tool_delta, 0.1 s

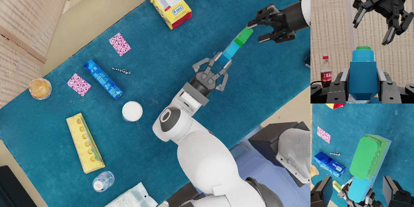R 313 900 313, -64 76 -8, 71 55 -45, 58. L 220 970 240, 64 -19 75, 76 4 -64, 29. Camera 1224, -1 100 10, 100 1 0

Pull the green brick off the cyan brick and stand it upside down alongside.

R507501490519492482501 L494481503503506476471
